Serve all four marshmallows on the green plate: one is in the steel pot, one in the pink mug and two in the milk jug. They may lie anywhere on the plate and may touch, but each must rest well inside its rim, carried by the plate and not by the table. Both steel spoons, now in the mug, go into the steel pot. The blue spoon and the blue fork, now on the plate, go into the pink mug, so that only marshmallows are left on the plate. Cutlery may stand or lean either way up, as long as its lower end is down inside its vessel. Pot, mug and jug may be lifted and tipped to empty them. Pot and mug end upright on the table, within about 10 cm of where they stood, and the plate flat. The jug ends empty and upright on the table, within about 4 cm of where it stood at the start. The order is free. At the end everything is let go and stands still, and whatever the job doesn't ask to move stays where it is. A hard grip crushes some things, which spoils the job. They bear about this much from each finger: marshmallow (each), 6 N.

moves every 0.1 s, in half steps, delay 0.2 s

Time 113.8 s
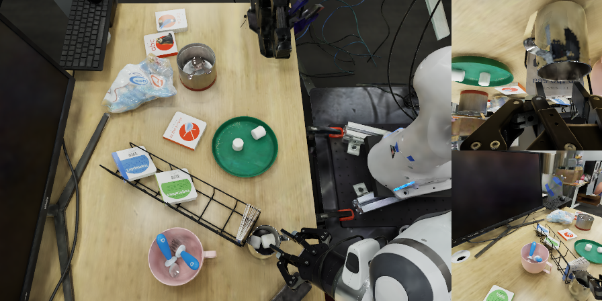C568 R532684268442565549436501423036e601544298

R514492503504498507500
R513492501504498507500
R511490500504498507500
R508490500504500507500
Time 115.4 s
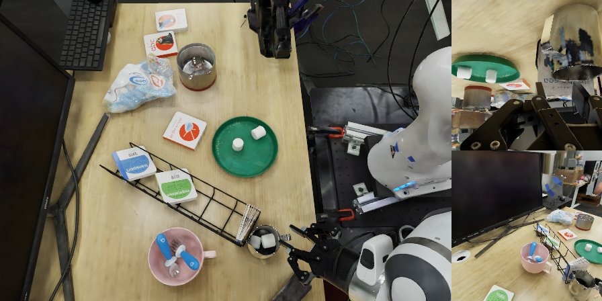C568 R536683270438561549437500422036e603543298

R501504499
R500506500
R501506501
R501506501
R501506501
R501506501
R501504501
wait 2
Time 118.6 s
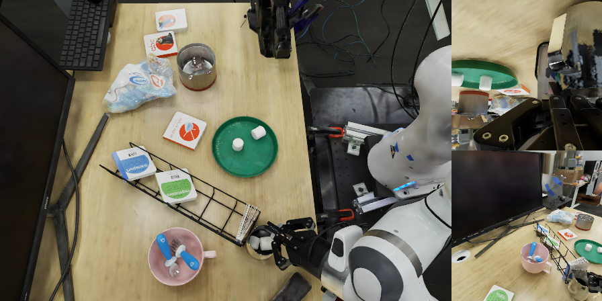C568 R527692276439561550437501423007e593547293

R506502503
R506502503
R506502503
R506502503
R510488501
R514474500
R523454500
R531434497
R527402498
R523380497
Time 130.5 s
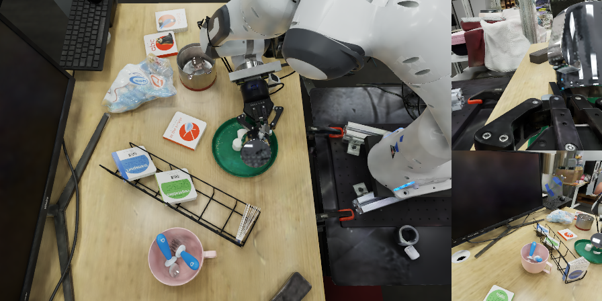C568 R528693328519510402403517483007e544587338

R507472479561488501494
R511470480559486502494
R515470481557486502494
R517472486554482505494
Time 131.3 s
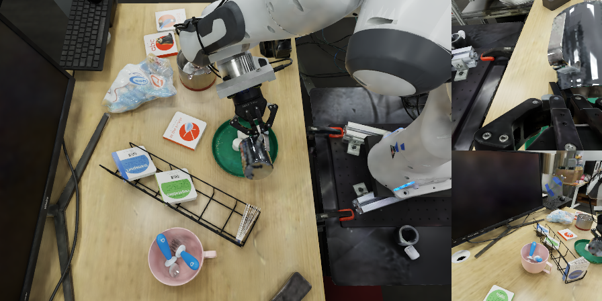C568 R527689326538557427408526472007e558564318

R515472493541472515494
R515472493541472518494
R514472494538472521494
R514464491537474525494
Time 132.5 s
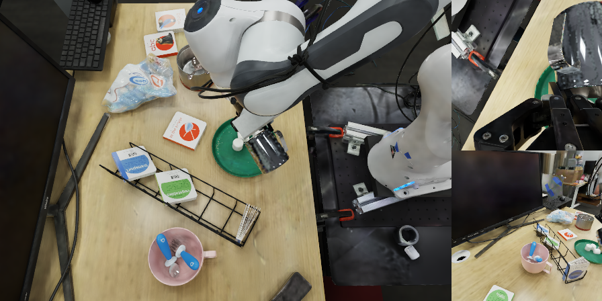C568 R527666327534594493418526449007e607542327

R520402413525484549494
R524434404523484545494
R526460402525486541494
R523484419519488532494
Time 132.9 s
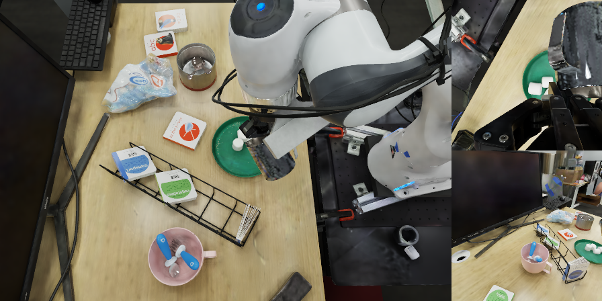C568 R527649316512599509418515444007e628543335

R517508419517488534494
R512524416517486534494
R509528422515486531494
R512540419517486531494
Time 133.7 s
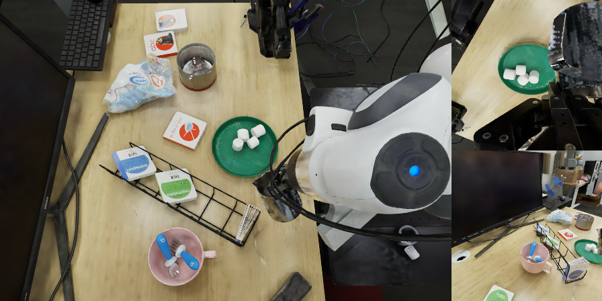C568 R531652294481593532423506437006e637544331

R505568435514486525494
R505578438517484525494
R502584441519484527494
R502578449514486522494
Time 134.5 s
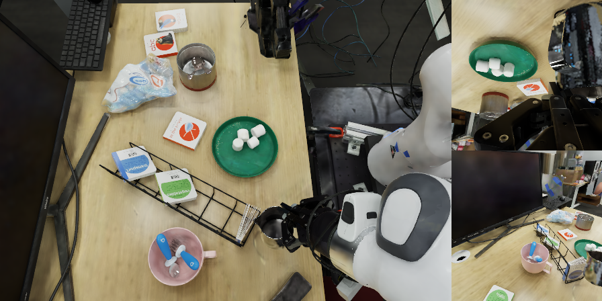C568 R531670280452574547431501428006e622541313

R501580470513490515494
R498572476513492515494
R501558482509494508494
R503552486504496504494
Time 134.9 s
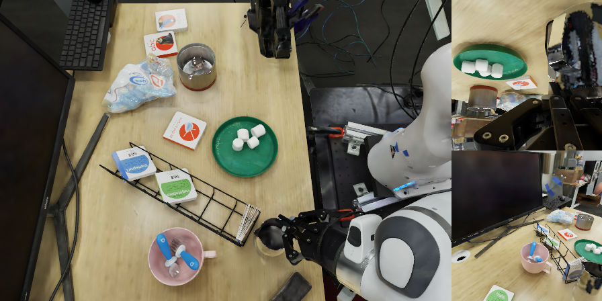C568 R531680277441564550435500424006e609542304

R503544489
R503538491
R506530494
R507526496
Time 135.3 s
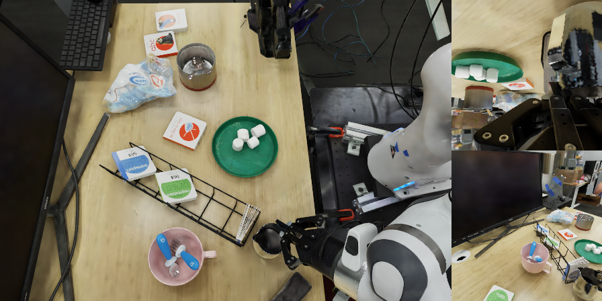C568 R531686276439561550436500423006e600544298

R506526497
R507526498
R507528498
R508528500
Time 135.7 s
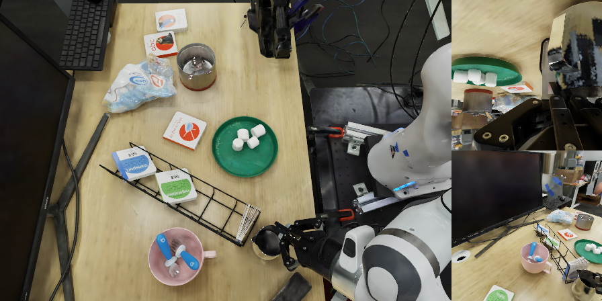C568 R531688275439561550436500423006e596545297

R508522500
R507516501
R506512500501498499514
R506510500501498499509
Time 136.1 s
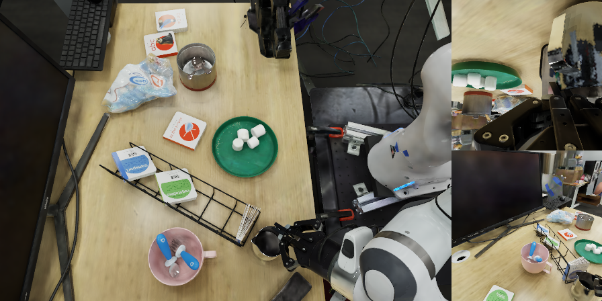C568 R531691275439561550436500423006e594546295

R507510501501498499508
R508510500
R508508500
R506506500
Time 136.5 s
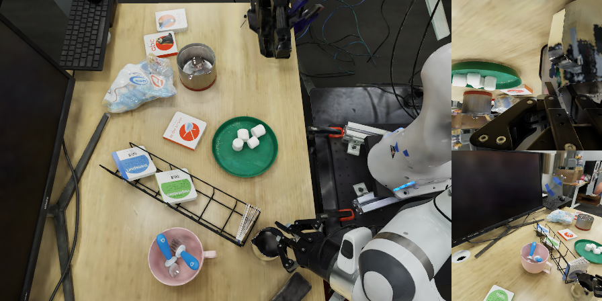C568 R531691275439561551436500423015e593547295

R506502500
R504500499
hold
hold
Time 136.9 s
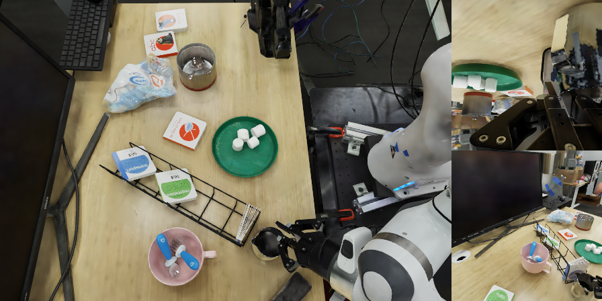C568 R531692275439561551436501423015e592547295

hold
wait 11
R503486500500500500507
R504476499500500500507
R515456490500500500505
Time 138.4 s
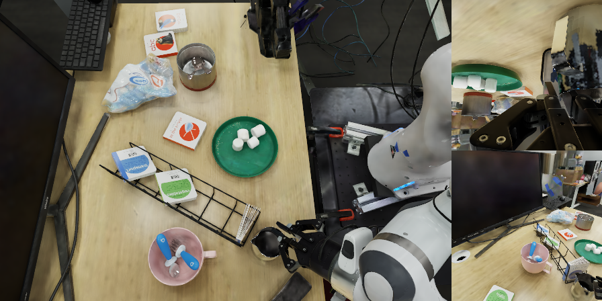C568 R532692275439561551437501423018e593546295

R524438481
R534414474
R538396470
R536388474
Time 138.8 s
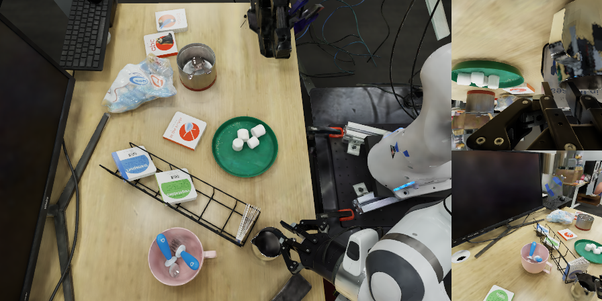C568 R534687273440561551435500424023e600544297

R531386480503494500500
R521414493504494501500
R511444503506496500500
R506472508507498498500
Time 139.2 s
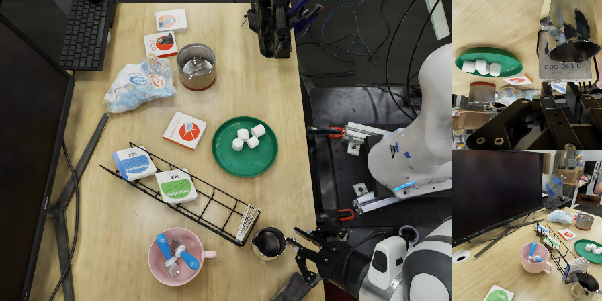C568 R539672268439562549436498423023e613541304

R504490510507498496500
R504496507507498496500
R504496504507498496500
R503496503
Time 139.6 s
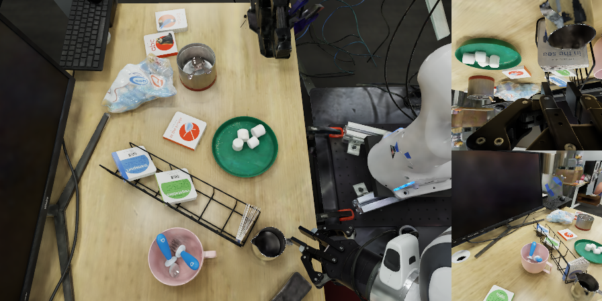C568 R539670269439562549436498423023e619541307

R500494500
R497496500
R496496499
R496498499
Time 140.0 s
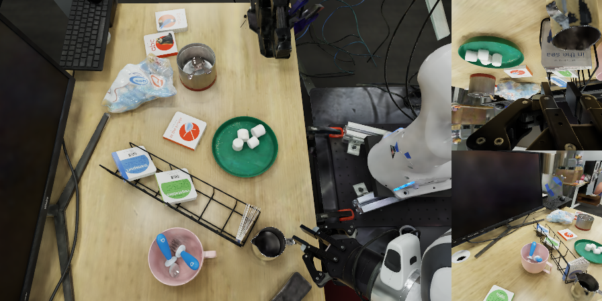C568 R540669269439561550437501422023e619541307

hold
hold
hold
hold
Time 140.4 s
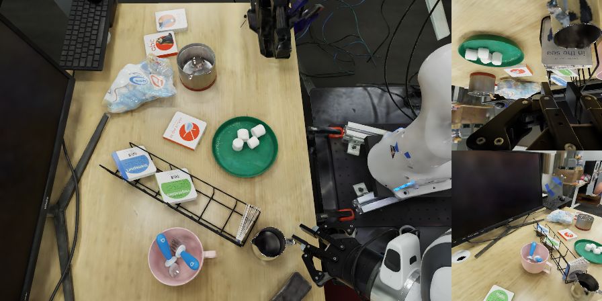C568 R540669269439561550437501422023e620541307

hold
hold
hold
hold
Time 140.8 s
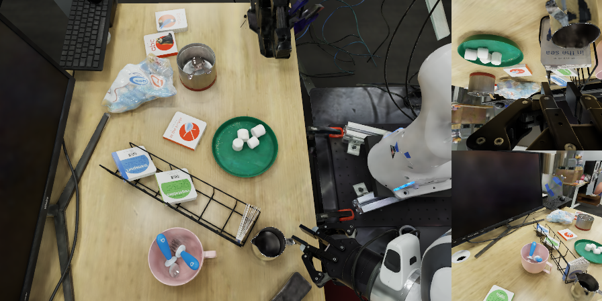C568 R539669269439561550437501422023e620541307

hold
hold
hold
hold
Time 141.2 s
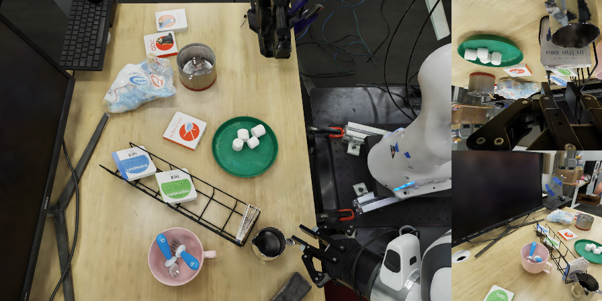C568 R539669269439561550437501422023e620541307

hold
hold
hold
hold
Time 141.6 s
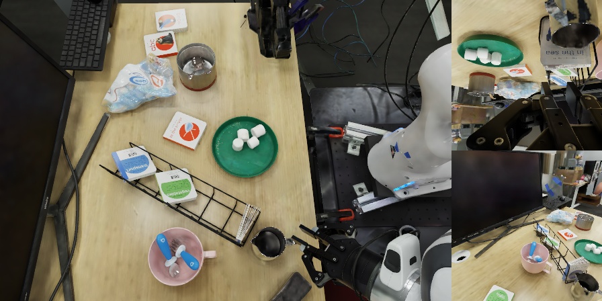C568 R539669269439561550437501422023e620541307

done
